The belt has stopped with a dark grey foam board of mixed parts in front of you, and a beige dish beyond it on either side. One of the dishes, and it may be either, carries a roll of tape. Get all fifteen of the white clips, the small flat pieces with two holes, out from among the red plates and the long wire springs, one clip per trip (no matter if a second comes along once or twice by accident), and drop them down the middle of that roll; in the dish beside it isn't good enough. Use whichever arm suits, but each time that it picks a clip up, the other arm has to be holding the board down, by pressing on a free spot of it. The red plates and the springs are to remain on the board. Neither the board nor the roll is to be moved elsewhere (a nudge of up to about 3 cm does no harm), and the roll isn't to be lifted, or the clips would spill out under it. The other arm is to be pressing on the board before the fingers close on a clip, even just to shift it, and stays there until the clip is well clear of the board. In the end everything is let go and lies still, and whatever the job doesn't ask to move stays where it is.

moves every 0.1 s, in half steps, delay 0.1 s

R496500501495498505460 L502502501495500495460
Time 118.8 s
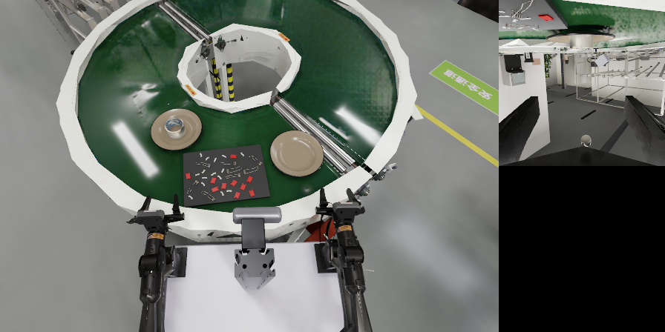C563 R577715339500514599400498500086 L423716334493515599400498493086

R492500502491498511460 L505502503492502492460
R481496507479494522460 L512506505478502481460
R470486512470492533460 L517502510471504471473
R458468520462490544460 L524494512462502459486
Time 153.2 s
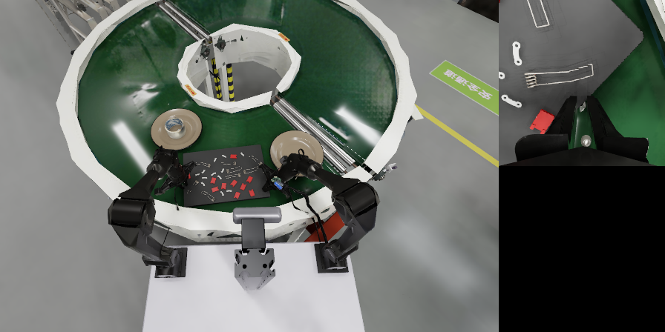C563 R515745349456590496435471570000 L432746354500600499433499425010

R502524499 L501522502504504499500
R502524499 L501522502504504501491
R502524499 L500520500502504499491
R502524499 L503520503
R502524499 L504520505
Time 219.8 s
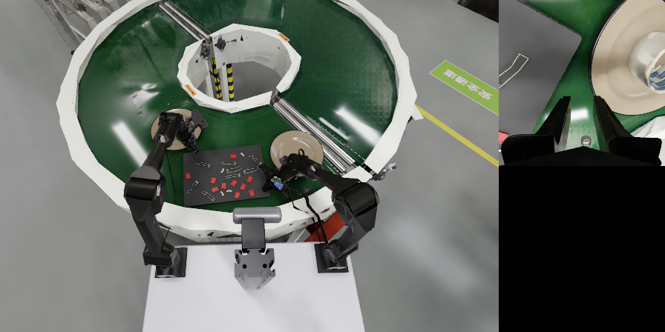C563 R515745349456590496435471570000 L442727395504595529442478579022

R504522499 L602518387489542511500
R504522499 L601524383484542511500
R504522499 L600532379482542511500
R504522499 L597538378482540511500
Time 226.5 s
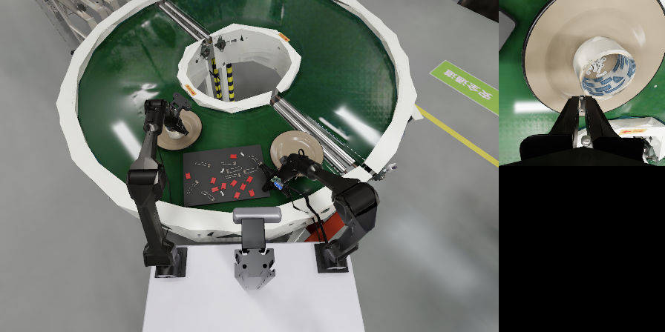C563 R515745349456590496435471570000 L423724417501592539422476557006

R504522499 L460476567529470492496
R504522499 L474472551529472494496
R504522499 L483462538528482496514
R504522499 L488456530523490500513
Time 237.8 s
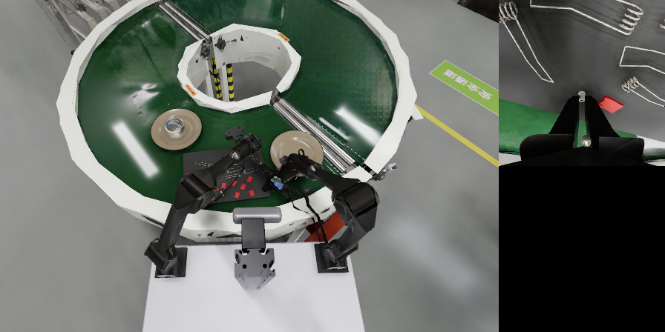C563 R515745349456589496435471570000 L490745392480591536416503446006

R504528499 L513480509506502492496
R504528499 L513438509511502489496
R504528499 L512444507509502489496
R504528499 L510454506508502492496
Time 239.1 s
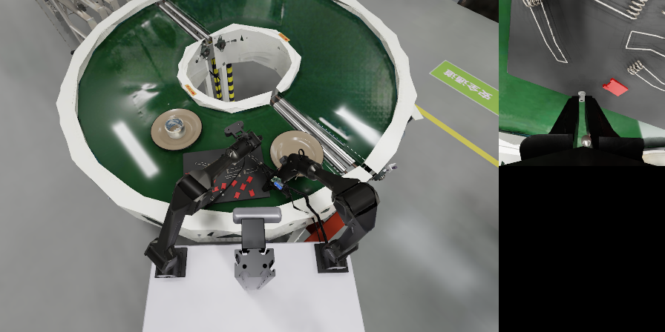C563 R515745349456589496435471570000 L492738394484590540416509447006

R504526499
R504526499 L499504498
R504526499
R504526499 L488494503499496496496
R504526499 L477486508500492494496
R504526499 L446474523501488489496
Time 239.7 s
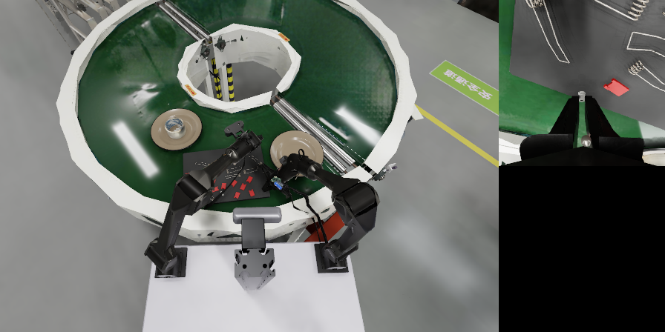C563 R515745349456589496435471570000 L492738393485590540416510446006

R504526499 L416464535503486487496
R504526499 L384462553504482484496
R504526499 L368462563506482484496
R504526499 L359468568505480482496
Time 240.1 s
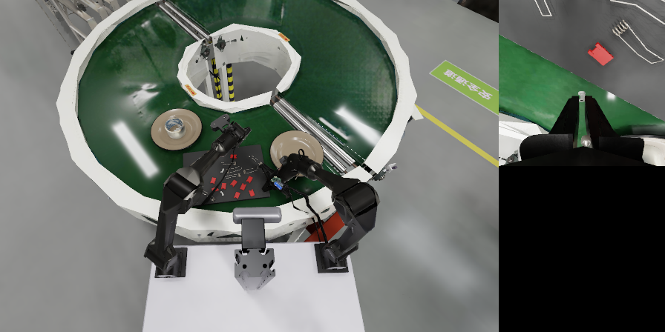C563 R515745349456589496435471570000 L479731399488591539422516439006

R504526499 L357474570507480479496
R504526499 L357480570509480479496
R504526499 L358482572510480476496
R504526499 L360482573510480476496
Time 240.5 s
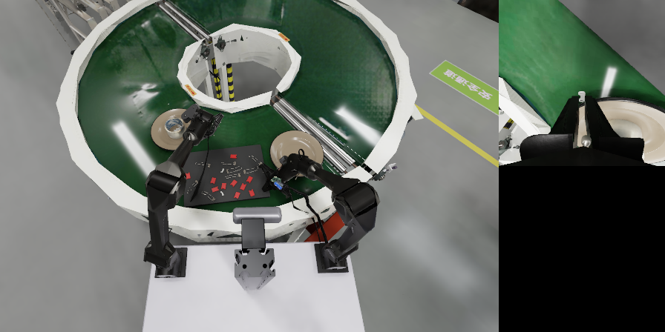C563 R515745349456589496435471570000 L454728409491592539433524430005

R504526499 L361480577512480476496
R504526499 L371490575513482478496
R504526499 L379502566511482478496
R504526499 L407510553509484479496
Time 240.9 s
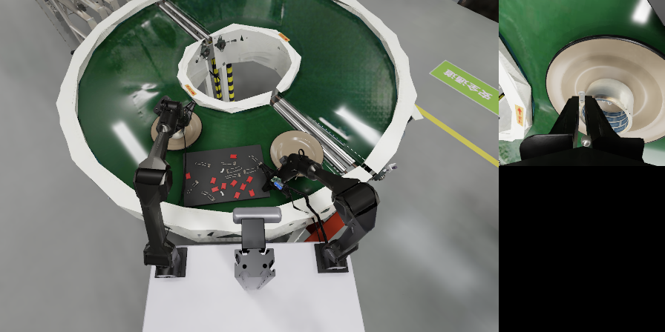C563 R515745349456589496435471570000 L430725420496590543445533424006

R504526499 L430514546509484479496
R504526499 L461512533509486481496
R504526499 L481508528510488483496
R504526499 L496498522509492487514
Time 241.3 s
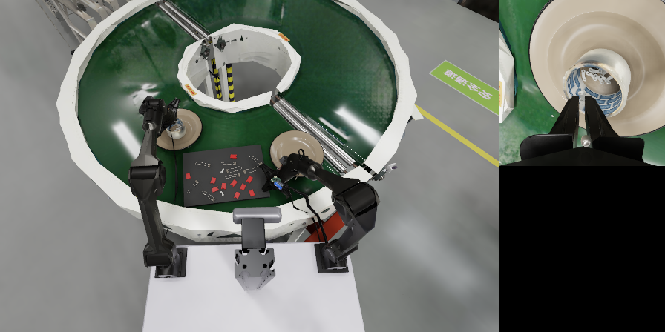C563 R515745349456589496435471570000 L418728424498590543454537420006

R504526499 L502490522509494489513
R504528499 L513486509506500492517
R504526499 L521488494502506493509
R504526499 L543492461496514495505
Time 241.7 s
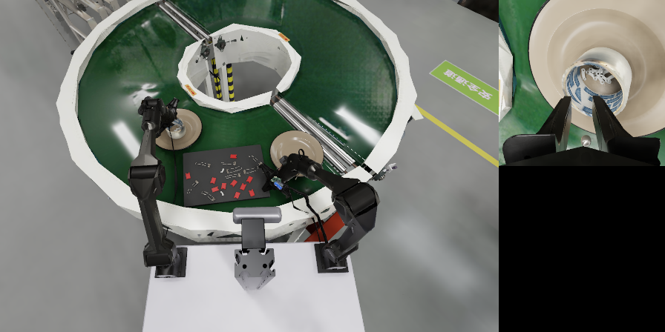C563 R515745349456589496435471570000 L417729424499591542455538419023

R504528499 L565492435493520496500
R504528499 L590494405491524498500
R504528499 L603496393491526498500
R504526499 L607504384489528499500
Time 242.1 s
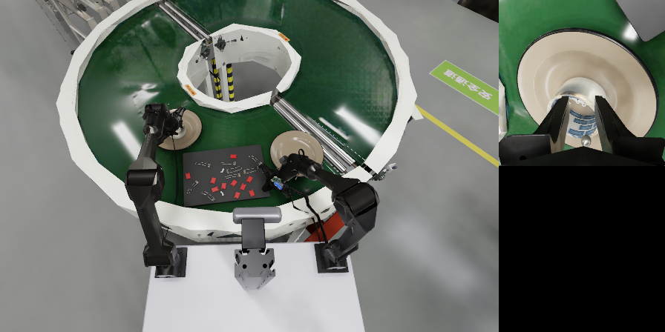C563 R515745349456589496435471570000 L426728410503594534446530421025

R504526499 L606512380488528501500
R504528499 L602518379484530502500
R504528499 L601524377483530505500
R504528499 L599530376483530505500
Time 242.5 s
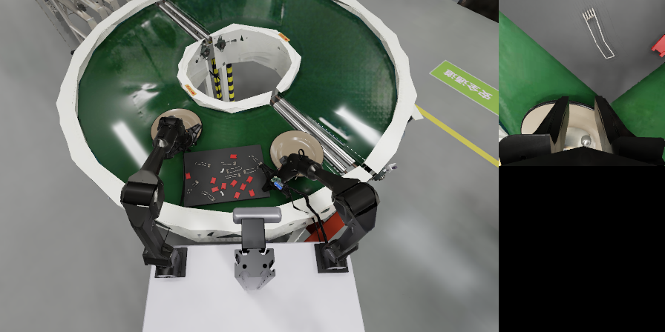C563 R515745349456589496435471570000 L443728388505597525432522430025

R504528499 L597536368479530506500
R504528499 L594542366479528506500
R504528499 L592546367477528506500
R504528499 L585554377479526506500
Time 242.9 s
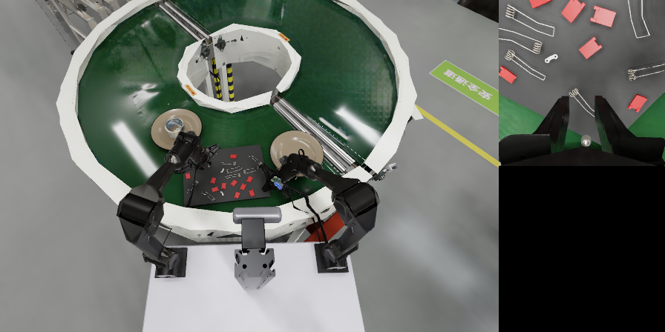C563 R515745349456589496435471570000 L458730367505599516418513444025

R504528499 L577558386479524508500
R504528499 L558558409479522508500
R504528499 L545556430481520507500
R504528499 L529550453481516505500
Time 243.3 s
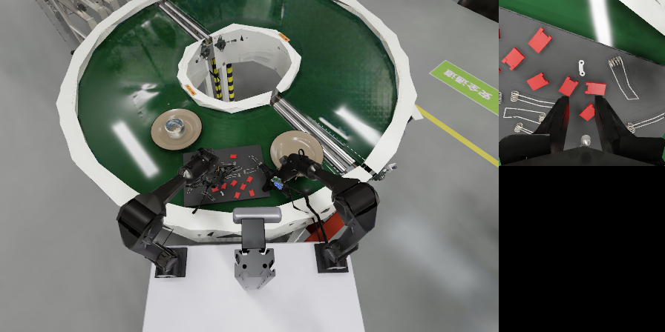C563 R515745349456589496435471570000 L470735350503600508410506458025

R504528499 L518546466481514505500
R504528499 L509540479483508505500
R504528499 L505536482485504504500
R504528499 L506532484486498502500
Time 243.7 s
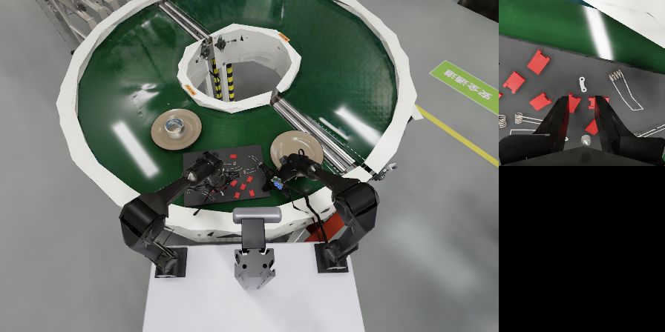C563 R515745349456589496435471570000 L472737347502600506406504466025

R504528499 L506530484486496502500
R504528499 L506530484486496502500
R504528499 L504530484486496502500
R504528499 L503524487488498503500
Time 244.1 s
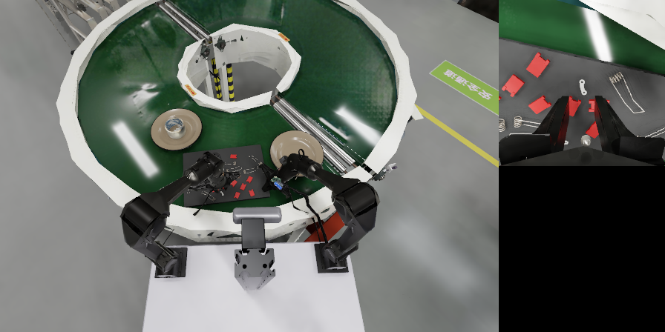C563 R515745349456589496435471570000 L472738347502600504406503466025

R504528499 L502516491492498502500
R504528499 L500508494
R504528499
R504528499
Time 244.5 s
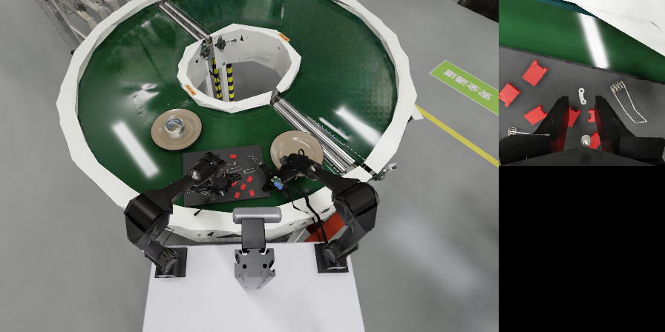C563 R515745349456589496435471570000 L473741346501600500406501465025

R504528499
R504528499
R504528499
R504528499 L500512500
R504528499 L501526502
R504528499 L501532502
R504528499 L501532504
R504528499 L501526504
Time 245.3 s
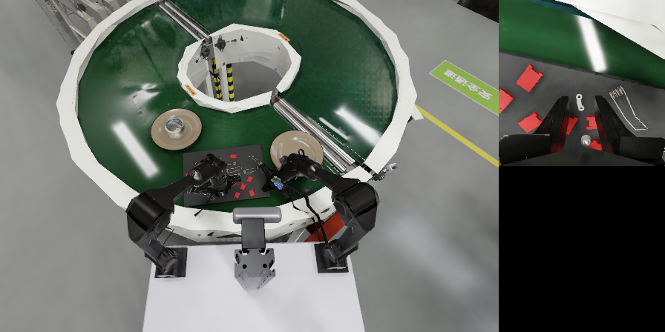C563 R515745349456589496435471570000 L472744345500600499406499465025

R504528499 L501524504
R504528499 L501522504
R504528499 L501522504
R504528499 L499520502502500499475
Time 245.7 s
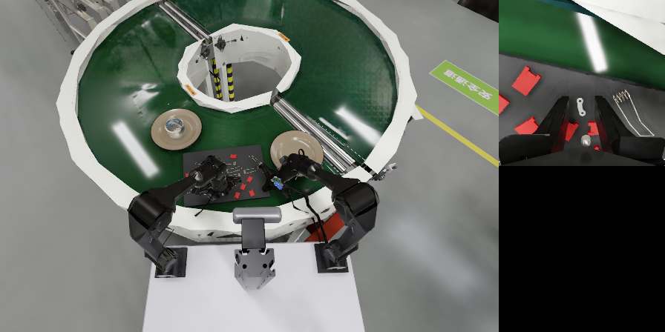C563 R515745349456589496435471570000 L472746345500600499406500465025

R504528499 L499520502502500499475
R504528499 L510518506503500495488
R504528499 L510518506
R504528499 L510518506
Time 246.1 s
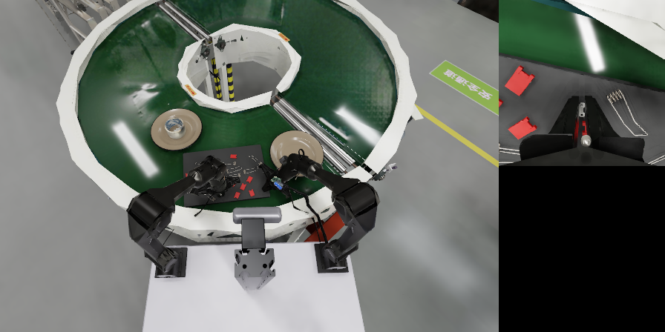C563 R515745349456589496435471570000 L471746344499600498407498464006

R504528499 L510518506
R504528499 L510480506
R504530499 L509442504
R504530499 L509446504
R504528499 L504460501
R504528499 L500482500
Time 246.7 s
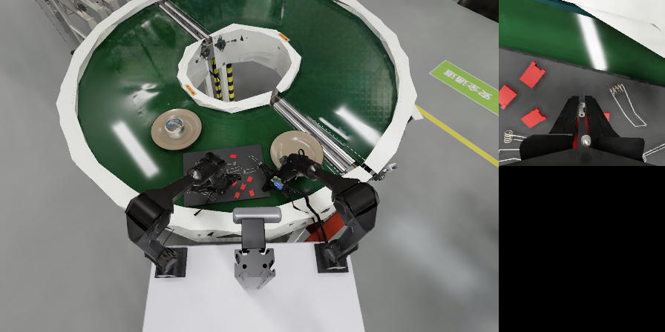C563 R515745349455589496435471570000 L472741345500600499407500464006

R504528499 L501490502
R504528499 L501492502
R504528499 L501492504
R504526499 L501492502
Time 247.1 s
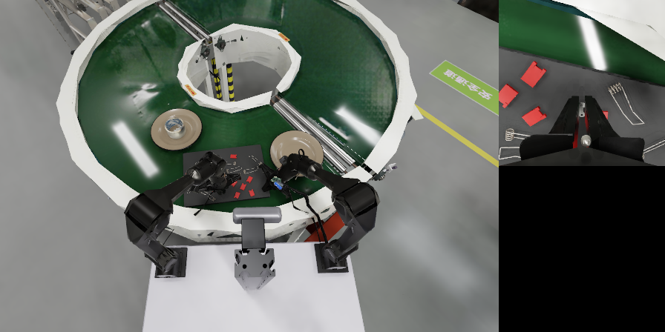C563 R515745349455589496435471570000 L472740345500600499407500464006

R504526499 L501494502
R504526499
R504526499
R504524499
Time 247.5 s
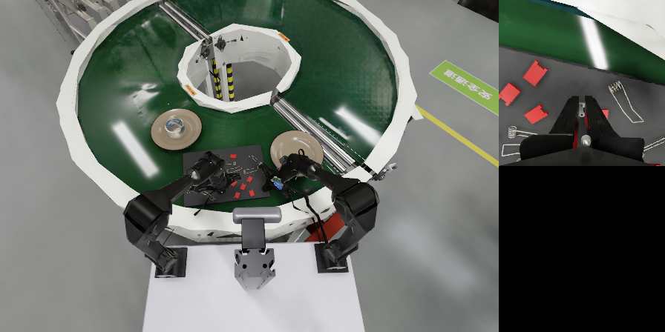C563 R515745349455589496435471570000 L472740345501600499407501464006

R504524499
R504524499 L493492512504498501496
R504524499 L485482523508496500496
R504524499 L467468553515494500496
R504522499 L446458577517494502496
R504522499 L424452608521494502496
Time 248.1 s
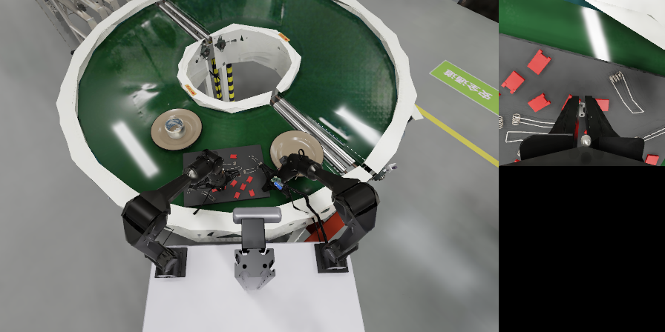C563 R515745349455589496435471570000 L471736349503600503407504462006

R504522499 L408450625521494502496
R504522499 L400454635524494504496
R504522499 L397464638524494506496
R504522499 L395468641526494505496
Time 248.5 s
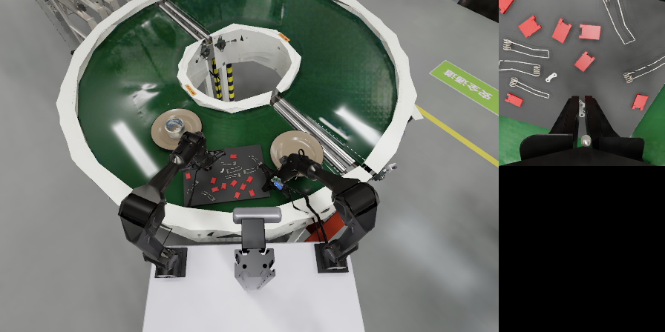C563 R515745349455589496435471570000 L457728368503599514410509458006

R504522499 L398470644528494505496
R504520499 L397468646530494504496
R504520499 L398466650532494504496
R504520499 L399464652534492503496
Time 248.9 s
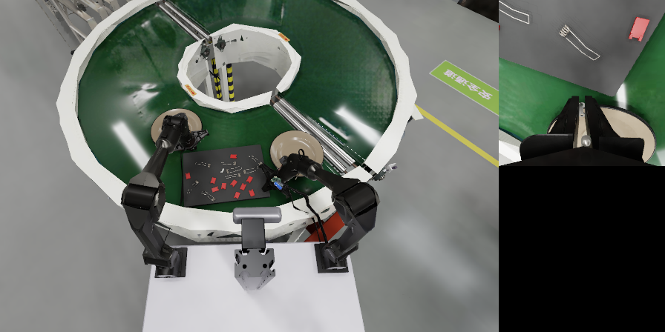C563 R515745349455589496435471570000 L441724390501597525411512455006

R504520499 L400462652536492503496
R504520499 L408464641535492501496
R504520499 L416464633535494501496
R504520499 L433468610534494501496
